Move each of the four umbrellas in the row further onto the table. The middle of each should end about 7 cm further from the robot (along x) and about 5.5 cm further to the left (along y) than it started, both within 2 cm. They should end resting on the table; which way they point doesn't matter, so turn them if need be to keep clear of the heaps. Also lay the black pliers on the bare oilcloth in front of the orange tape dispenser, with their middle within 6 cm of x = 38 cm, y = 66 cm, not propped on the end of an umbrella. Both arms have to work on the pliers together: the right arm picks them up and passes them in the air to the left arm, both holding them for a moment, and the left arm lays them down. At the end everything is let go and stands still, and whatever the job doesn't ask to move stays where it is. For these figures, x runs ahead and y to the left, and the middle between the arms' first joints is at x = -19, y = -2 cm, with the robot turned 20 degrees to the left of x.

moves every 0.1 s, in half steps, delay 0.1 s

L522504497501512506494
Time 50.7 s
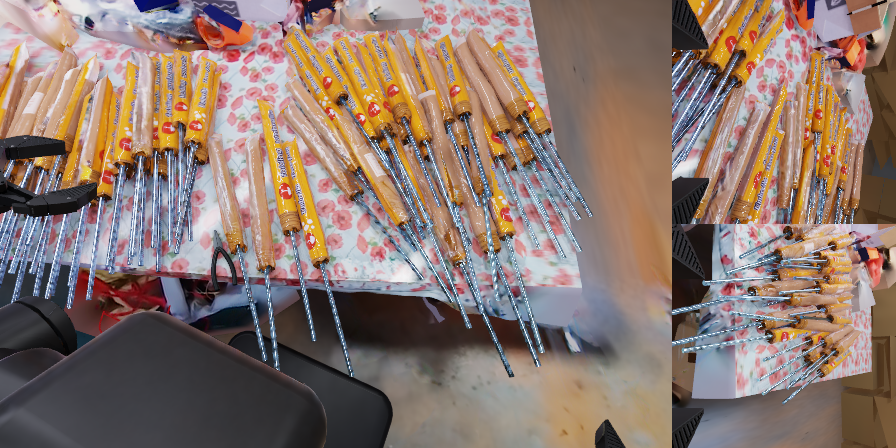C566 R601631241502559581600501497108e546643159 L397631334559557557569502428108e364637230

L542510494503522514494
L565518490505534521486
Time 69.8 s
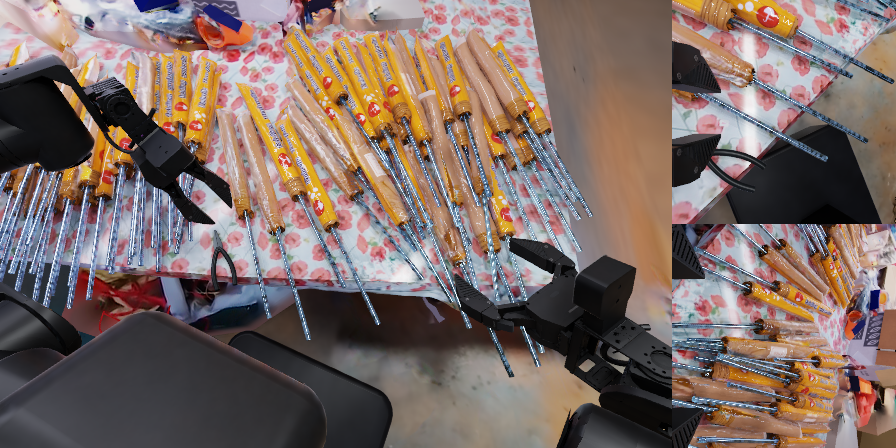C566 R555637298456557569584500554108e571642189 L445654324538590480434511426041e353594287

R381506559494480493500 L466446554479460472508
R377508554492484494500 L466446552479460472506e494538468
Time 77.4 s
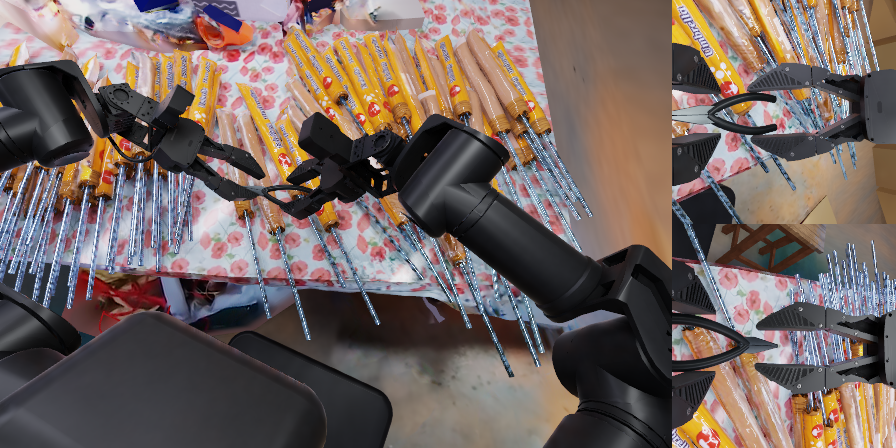C566 R478650330429570510515500599054e576599255 L466648333574566486479502402037e354591289

L500508498498500500464
L498502500498498500475
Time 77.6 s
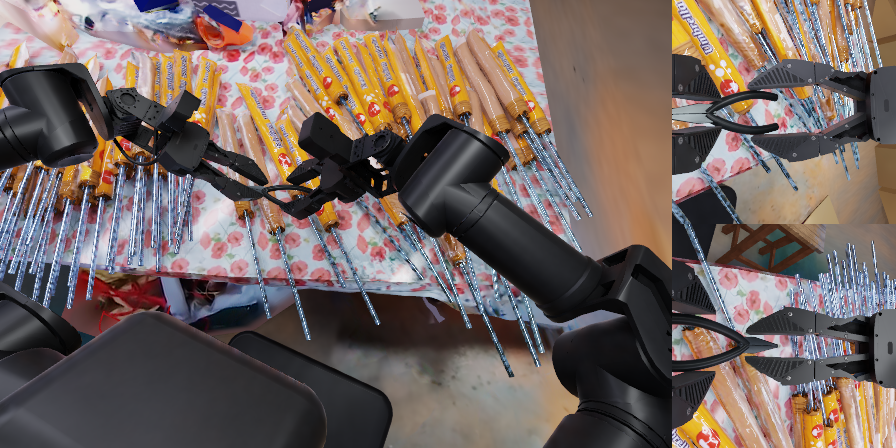C566 R478650330429570510515500599054e576599255 L466650332573566485479502402023e355589290

L498502500498498500481
L498502500500500500481
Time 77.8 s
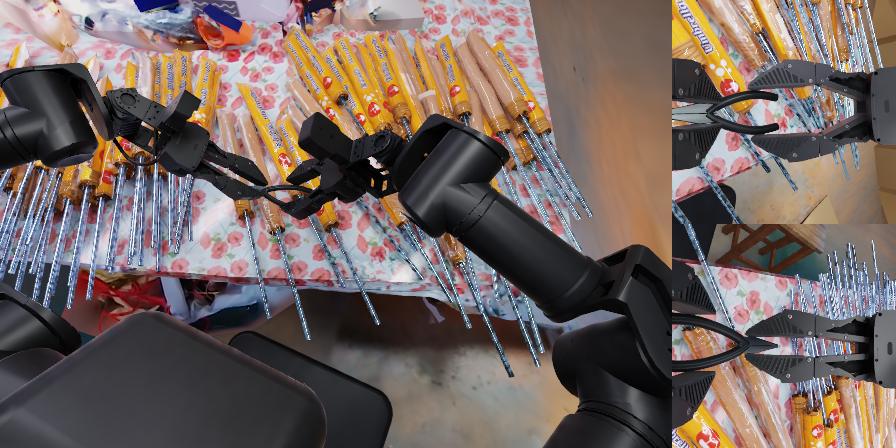C566 R478650330429570510514500599054e576599255 L466650332573566485479501402020e355589290

L498502500500500500481
hold
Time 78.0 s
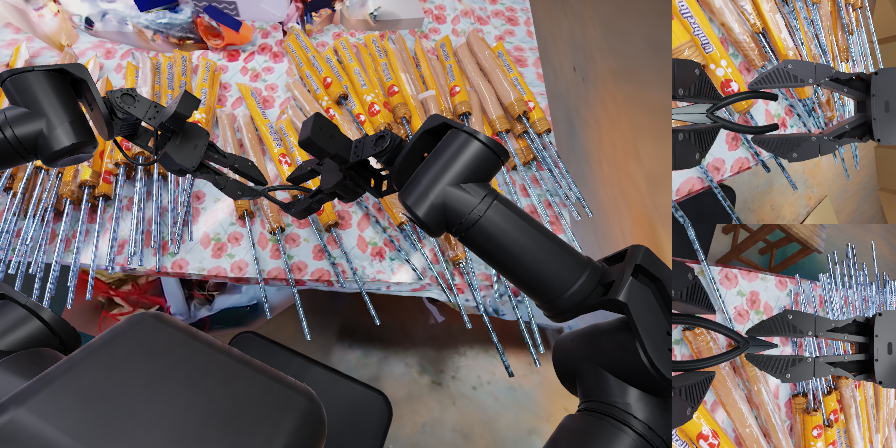C566 R478650330429570510514500599054e576599255 L466650332573566485480501402020e355589290

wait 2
R500500500500500500527
R500500500500500500527
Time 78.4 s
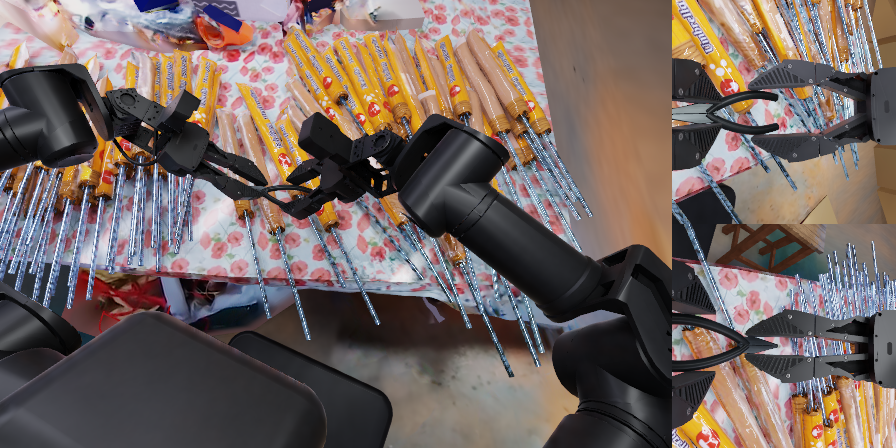C566 R478650330429570510514500599055e576599255 L466650332573566485480501402020e355590290

R516484498500500500540
R532470496500500498531
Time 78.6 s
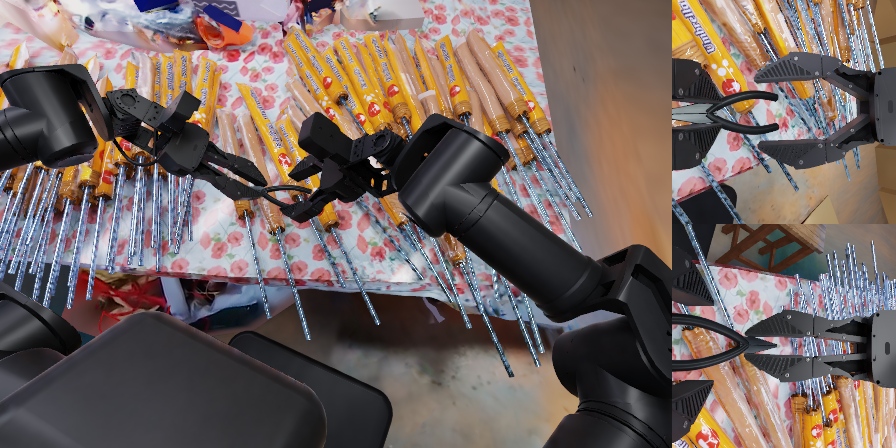C566 R478650329429570510514500599075e576598254 L466650332573567485480501402020e355590290

R563448496500500498526 L486498516
R583436493500500500516 L472498534
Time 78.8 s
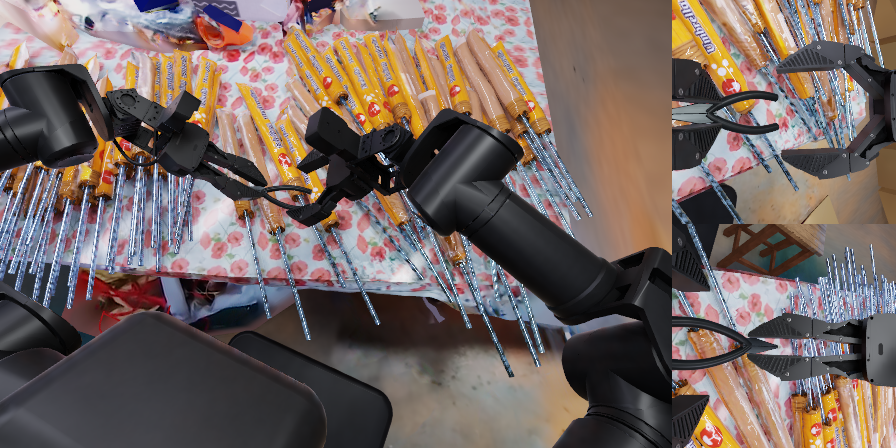C566 R482646329429570509513501599096e579596253 L465650332573567485479501402020e355590290

R595428499502502500508 L459502566500490500490
R594428495 L448506588500484500490
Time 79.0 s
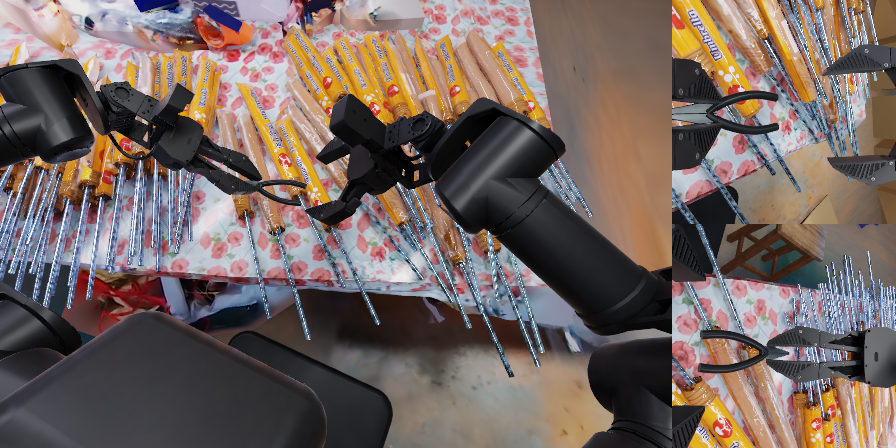C566 R491639328429570509513501599106e583592249 L462650337574566486480501402020e355590290

R576442497e527486466 L460510603500468500490
R558458500e516496475 L477514611500456502490
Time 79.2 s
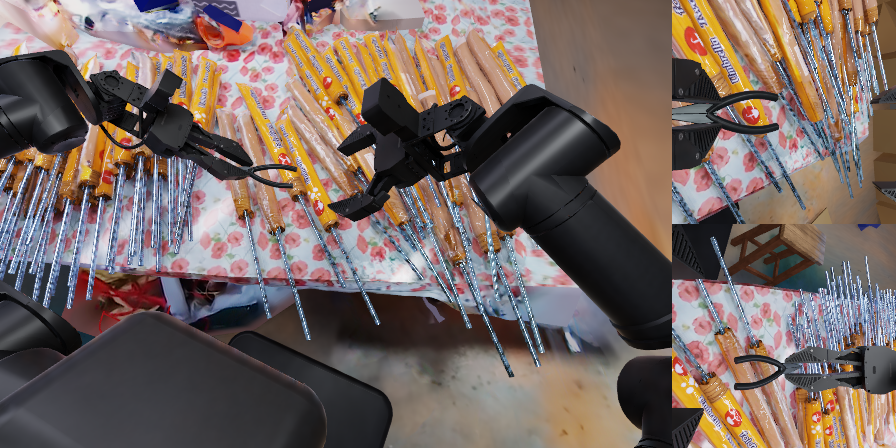C566 R500632327430570509513500599108e586589245 L457651347575566492489501401020e355588291

R527482499 L490516599500452502490
R511498501 L499516593500450502490
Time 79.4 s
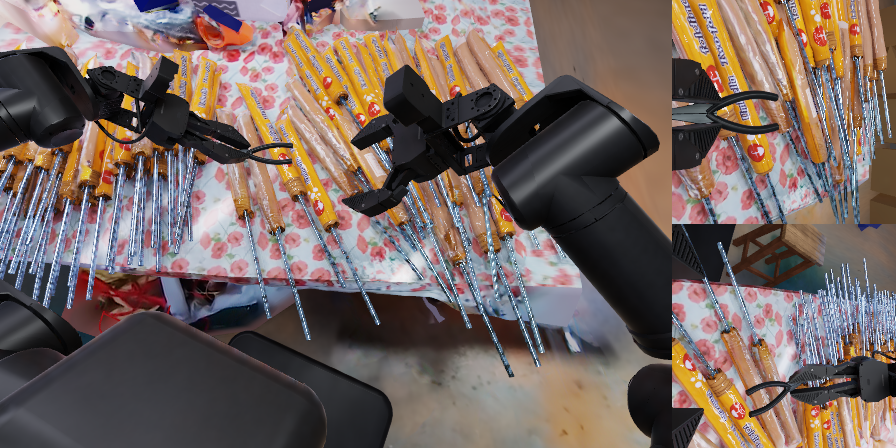C566 R504628327429570510513500599108e587589243 L455652358575566505507501400020e356586292

R502502500 L504516588498450500490
R502502500 L504516590500450502490
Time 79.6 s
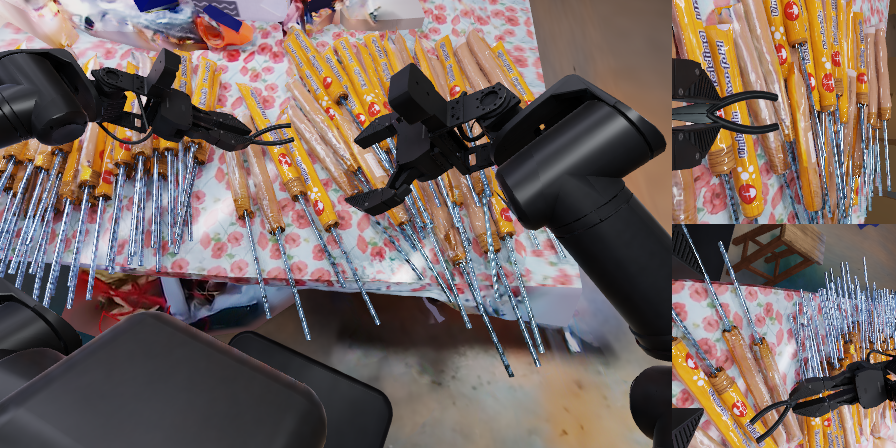C566 R505628327429570510514500599108e588589243 L455654368572566520526500403020e358584294

L504518588500452502490
L506518587500452500490
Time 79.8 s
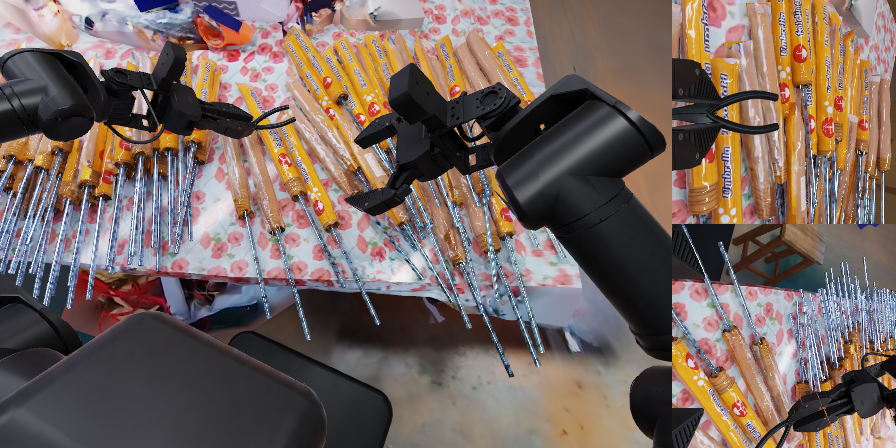C566 R505628327430570510514500599108e588589243 L455656378567566533544500410020e360581297

L506516589500450500490
L506518587500452502490
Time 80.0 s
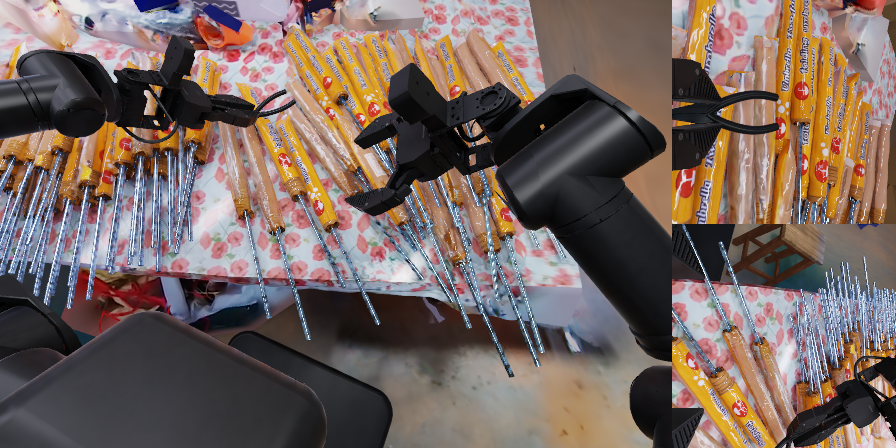C566 R505628327430570510514500599108e588589243 L455658388559566545561500421020e365579302

L508518589500452502490
L508516589500450500490
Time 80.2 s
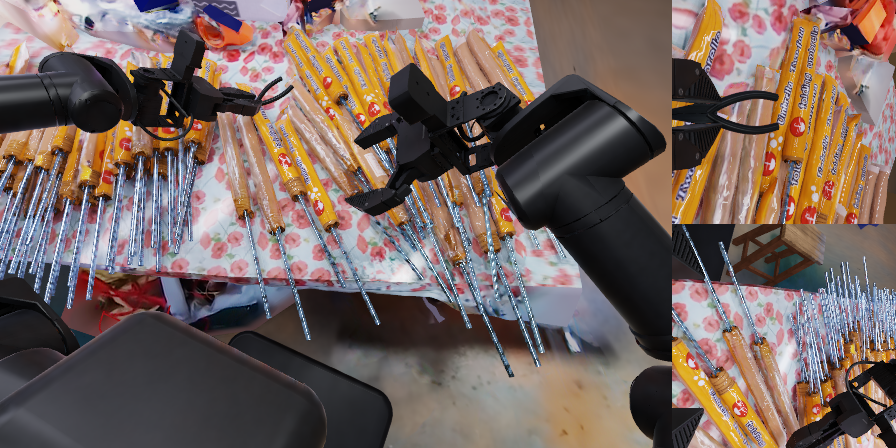C566 R505628327430570510514500599108e588589243 L455660398549567556575500434020e370577306

L510516588500452500490
L510518588500452502490
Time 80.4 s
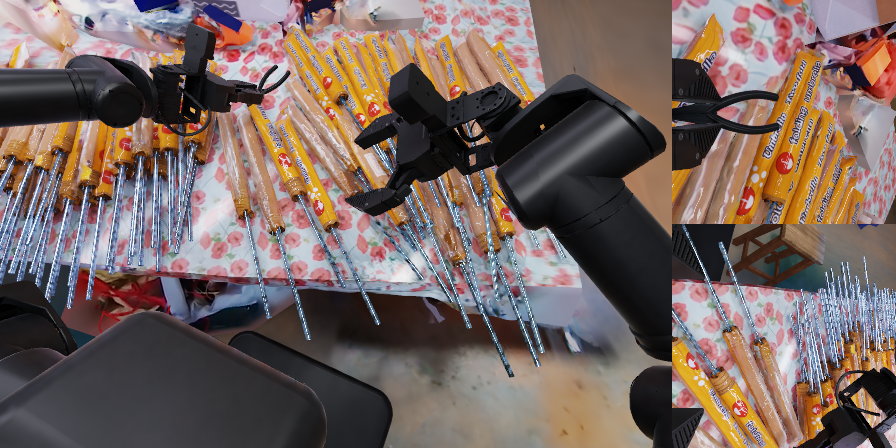C566 R505628327430570510514500599108e588589243 L456661407538567564586500449020e377577312

L509516591500450502490
L511514590500450500490
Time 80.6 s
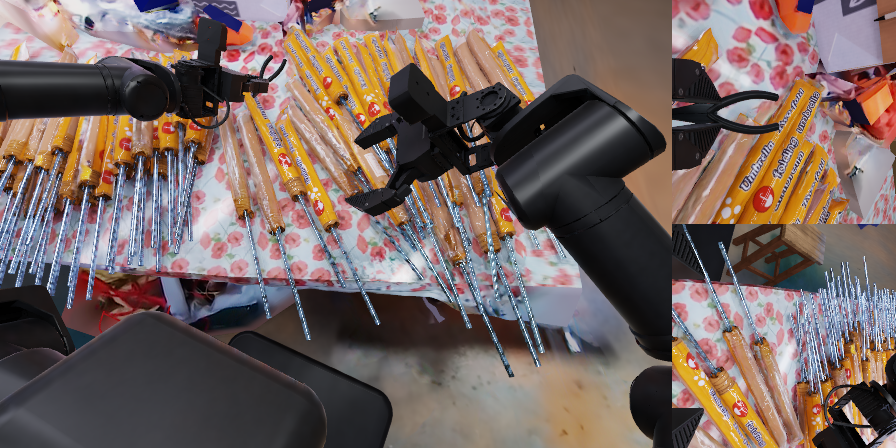C566 R505628327430570510514500599108e588589243 L456663416525568570594500466020e386578317

L510526588502454500490
L509540584502458500490
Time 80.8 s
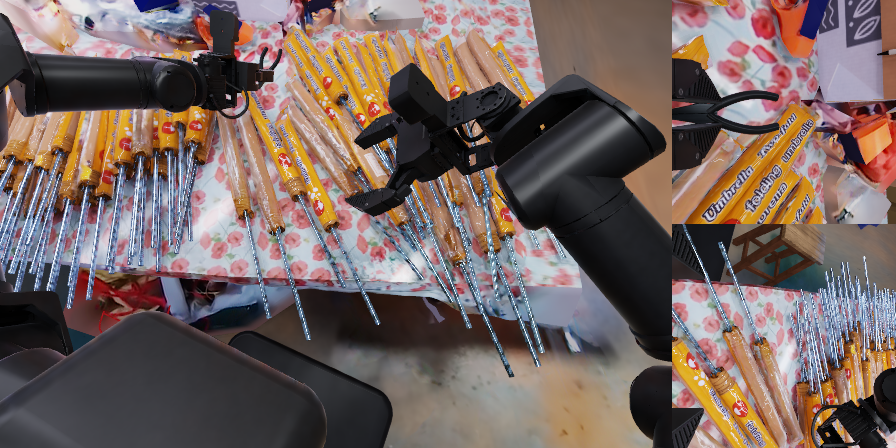C566 R505628327430570510514500599108e588589243 L456665426511568573599500484020e397582321

L502564555500476502490
L500572533502492501490
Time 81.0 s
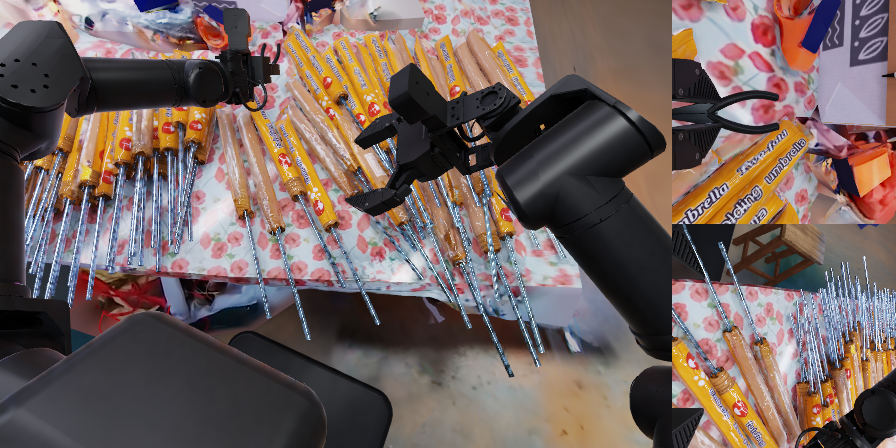C566 R505628327430570510514500599108e588589243 L457670433502568574600500497020e407587323

L493564514
L500546506
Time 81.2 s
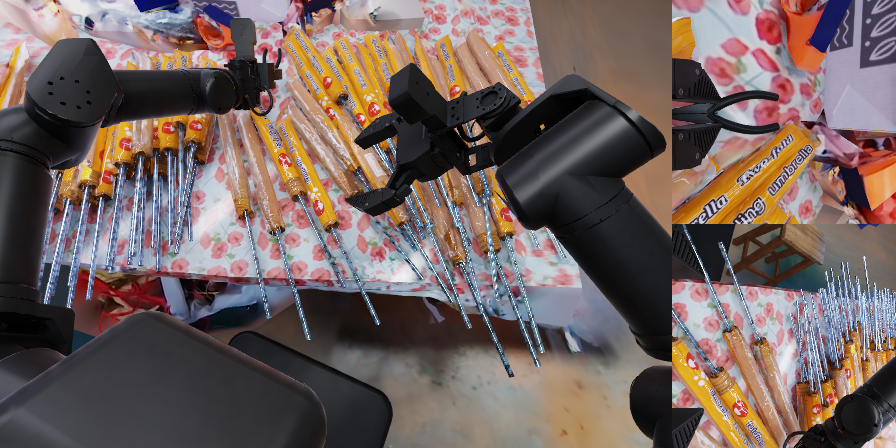C566 R505628327430570510514500599108e588589243 L457678436500567574600501499020e413593324

L505532505
L505528503
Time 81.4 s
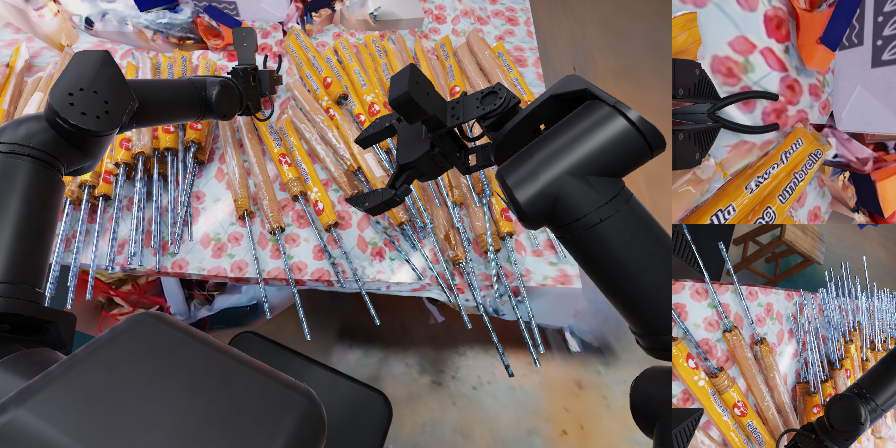C566 R505628327430570510514500599108e588589243 L456682436500567574600501499020e415597323

L504514501
L504502501
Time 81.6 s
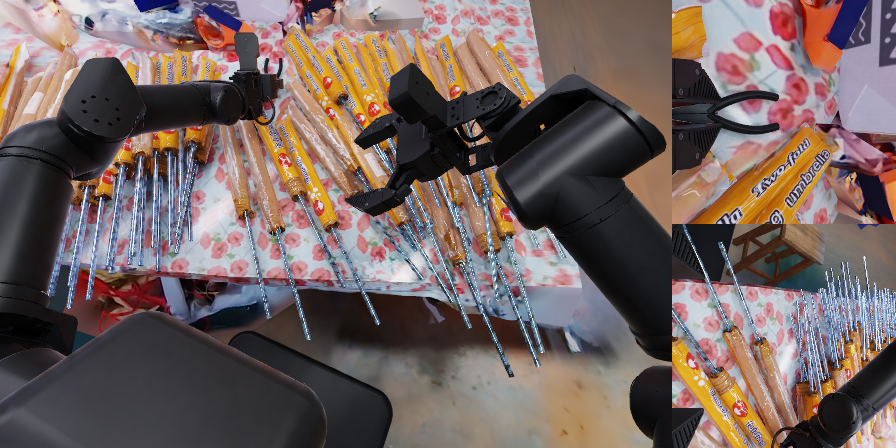C566 R505628327430570510514500599108e588589243 L456685436500567574600501499020e416599323

L507496502
L507496502
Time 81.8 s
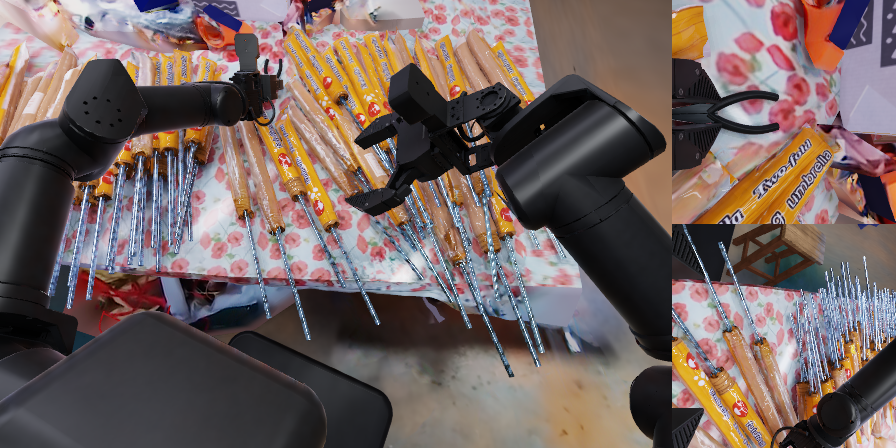C566 R505628327430570510514500599108e588589243 L456685436500567574600501500020e417599323

L506496500
L506496500
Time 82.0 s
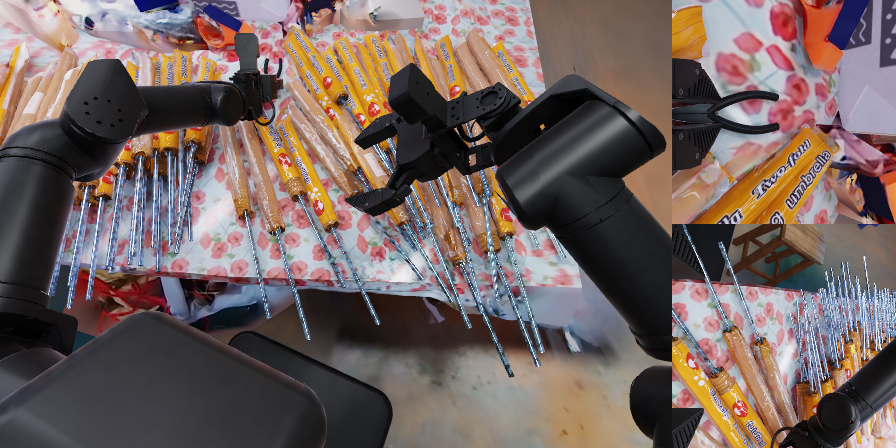C566 R505628327430570510514500599108e588589243 L456685437500567574600501500020e417599323

L504498501
L504498501
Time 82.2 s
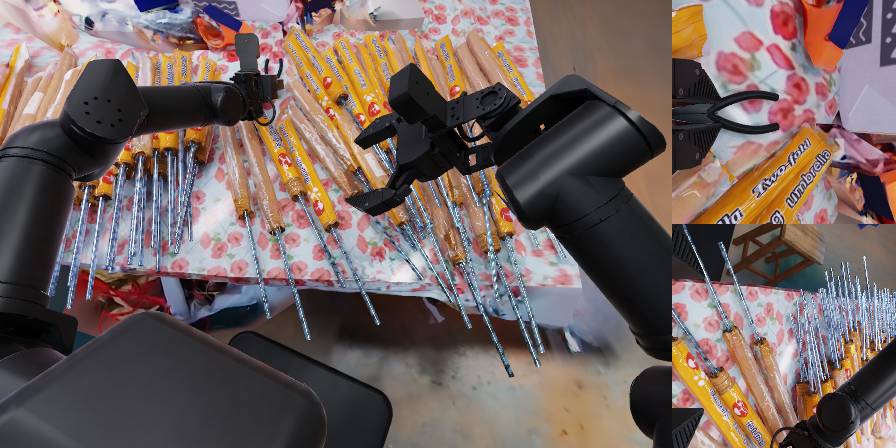C566 R505628327430570510514500599108e588589243 L457685436500567574600501499020e417599323

hold
hold
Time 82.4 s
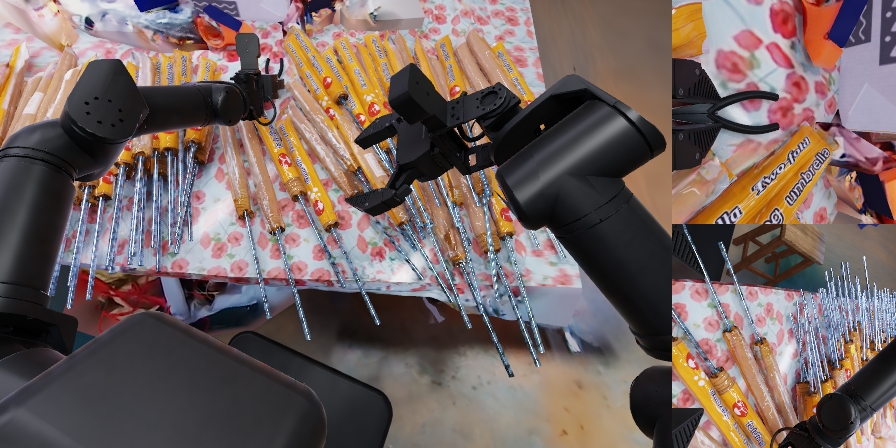C566 R505628327430570510514500599108e588589243 L457685437500567574600501499020e417599323

hold
L500498500500500500514
L500498500500500500512
L499480494500500500510
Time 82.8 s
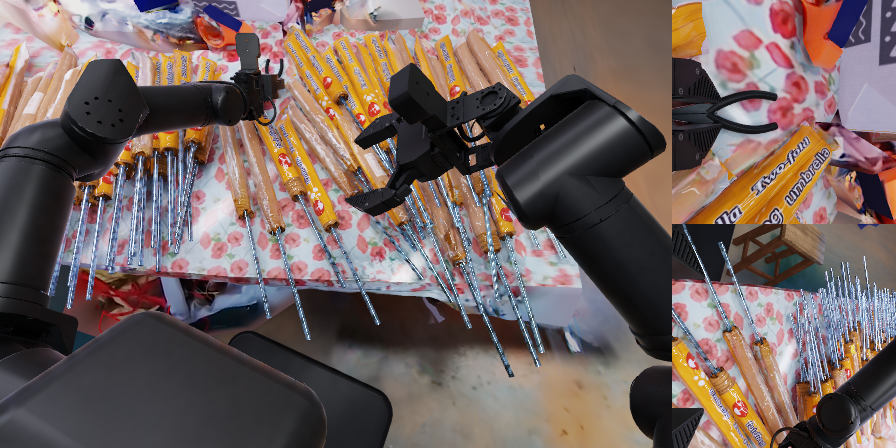C566 R505628327430570510514500599108e588589243 L457685437500567574600500499024e417599323

L498464486
L498434476500500500510
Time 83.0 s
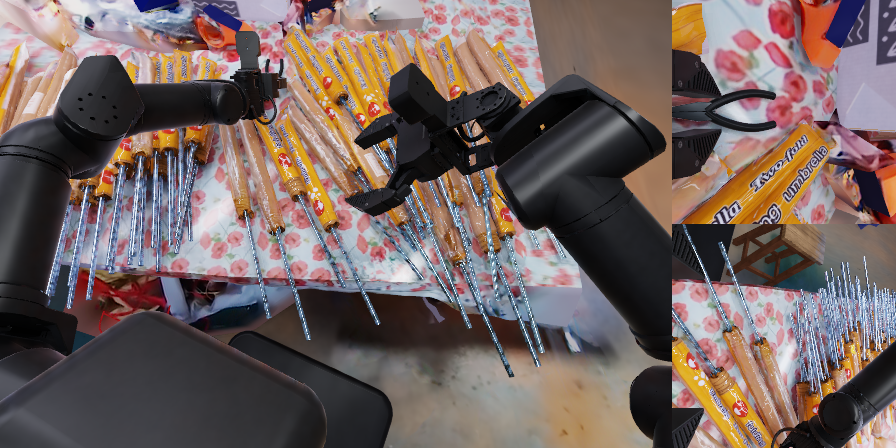C566 R505628327430570510514500599108e588589243 L457682436500567574600500500031e415597323

L499416463500502500509
L503406446500502500535
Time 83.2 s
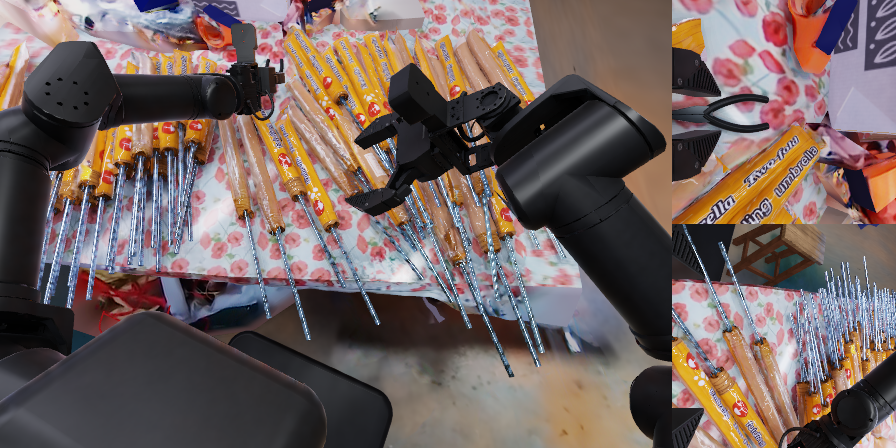C566 R505628327430570510514500599108e588589243 L457675433500567574600501500035e409591323

L503406429500502500531
L508414426500502498540
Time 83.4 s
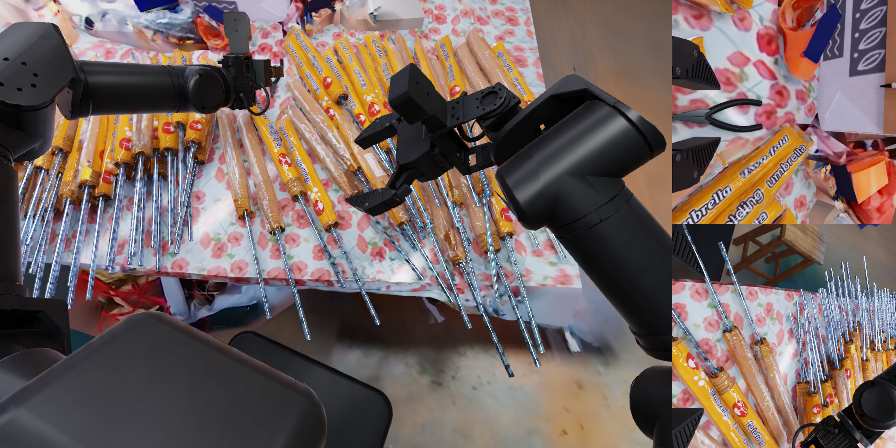C566 R505628327430570510514500599108e588589243 L456665427499567574600501500053e402584322

L505420429500502498534
L504438443500502498537
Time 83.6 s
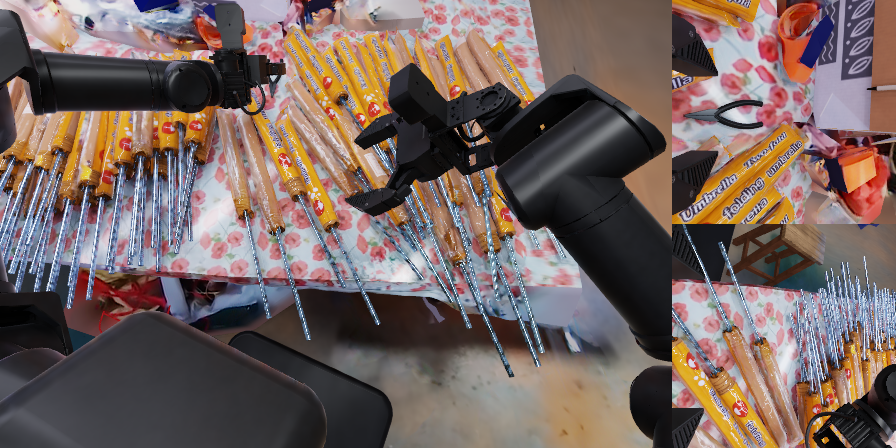C566 R505628327430570510514500599108e588589243 L456657420499567574600501500076e395579320

L504452458500502500525
L502478477500502500514
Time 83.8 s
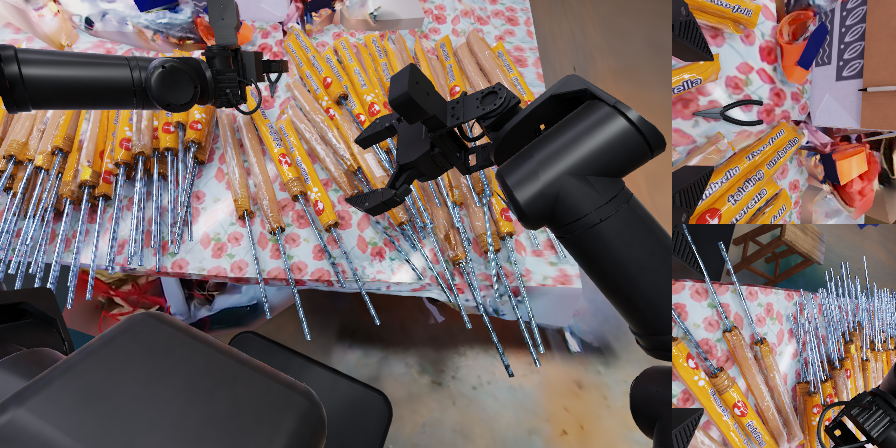C566 R505628327430570510514500599108e588589243 L457650415500567574600500500098e390576318

L502494493500502500505
L498504499
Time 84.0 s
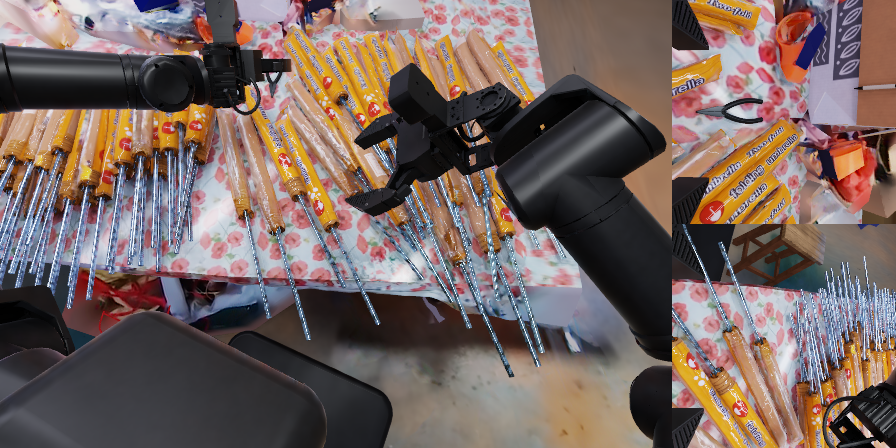C566 R505628327430570510514500599108e588589243 L457648413500567575600500499108e389575317

L498504499
L498504499
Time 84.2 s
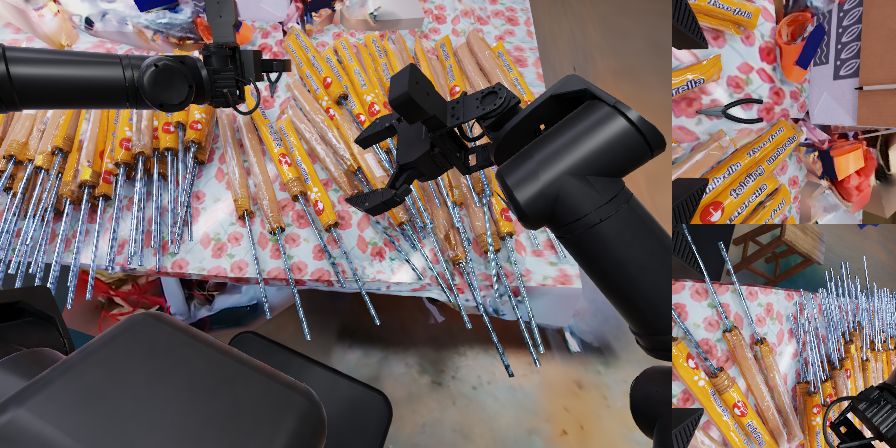C566 R505628327430570510514500599108e588589243 L457648413500567574600500499109e389575317

L498504499
L498502499
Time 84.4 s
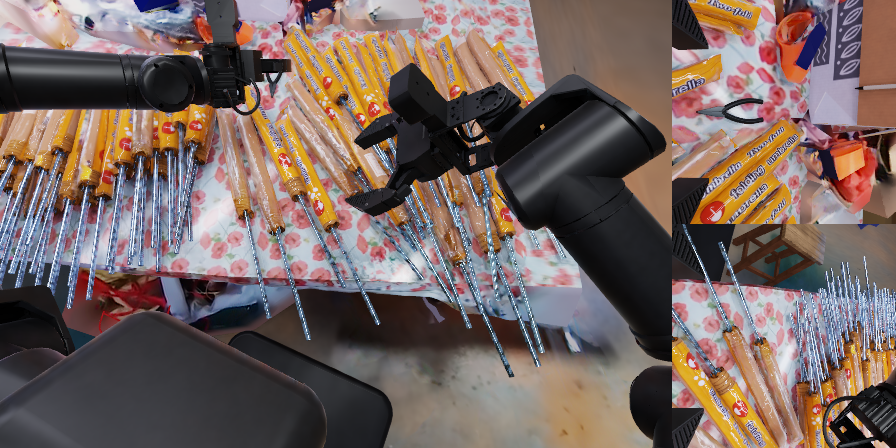C566 R505628327430570510514500599108e588589243 L457648413500567574600500499109e389575317

hold
hold
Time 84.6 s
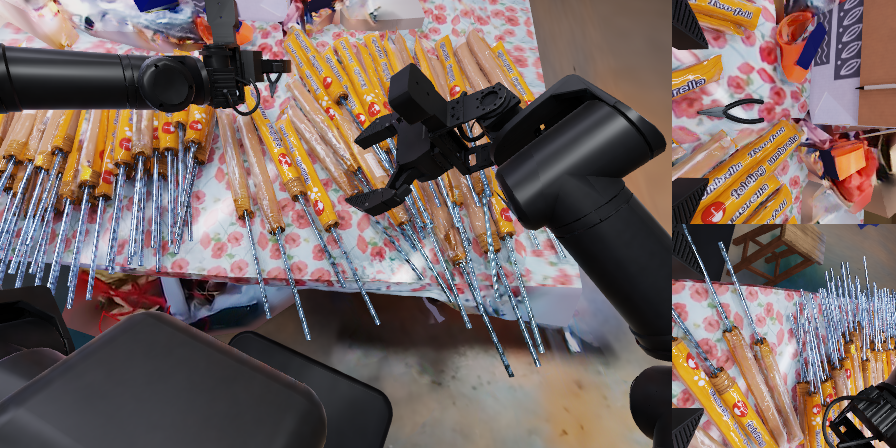C566 R505628327430570510514500599108e588589243 L457649413500567574600500499109e389575317

hold
hold
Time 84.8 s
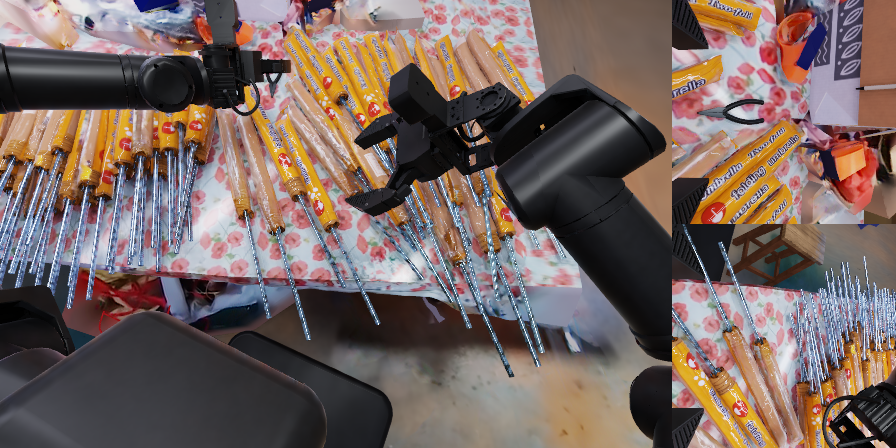C566 R505628327430570510514500599108e588589243 L457649413500567574600500499109e389575317

hold
hold
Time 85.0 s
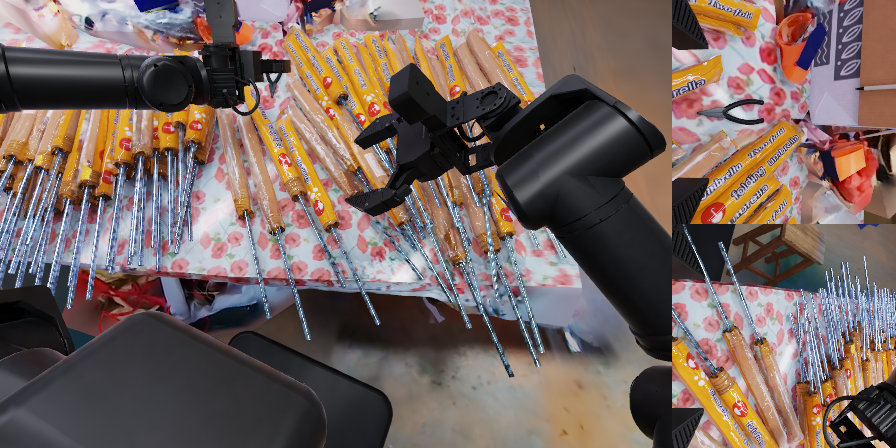C566 R505628327430570510514500599108e588589243 L457649413500567574600500499109e389575317

hold
hold
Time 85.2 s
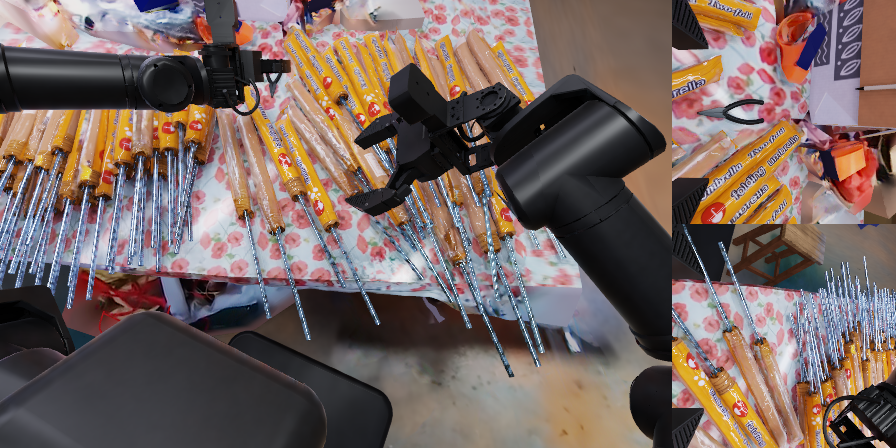C566 R505628327430570510514500599108e588589243 L457649413500567574600500499109e389575317

done
